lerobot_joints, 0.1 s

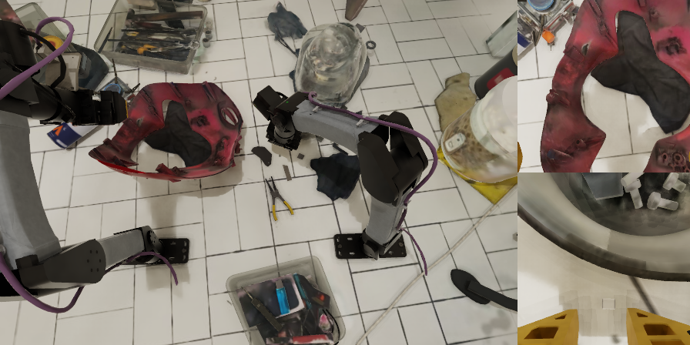R joints 40 115 82 -50 10 63, 325 -73 36, 21 -5 -98, -40 -92 -4, 23. L joints 13 76 97 -83 7 11, 272 350 303, 48 -1 -88, 0 -100 1, 93. Camera -44 19 769, 34 -2 -94, -3 -100 1
{"right_j1.pos": 39.8, "right_j2.pos": 114.9, "right_j3.pos": 82.3, "right_j4.pos": -49.8, "right_j5.pos": 9.6, "right_j6.pos": 62.9, "right_grip.pos": 25, "left_j1.pos": 12.8, "left_j2.pos": 76.1, "left_j3.pos": 97.5, "left_j4.pos": -83.4, "left_j5.pos": 6.7, "left_j6.pos": 10.8, "left_grip.pos": 100}

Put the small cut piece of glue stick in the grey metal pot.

{"right_j1.pos": 40.3, "right_j2.pos": 113.9, "right_j3.pos": 82.1, "right_j4.pos": -49.7, "right_j5.pos": 9.6, "right_j6.pos": 63.2, "right_grip.pos": 26, "left_j1.pos": 12.8, "left_j2.pos": 76.1, "left_j3.pos": 97.5, "left_j4.pos": -83.4, "left_j5.pos": 6.7, "left_j6.pos": 10.8, "left_grip.pos": 100}
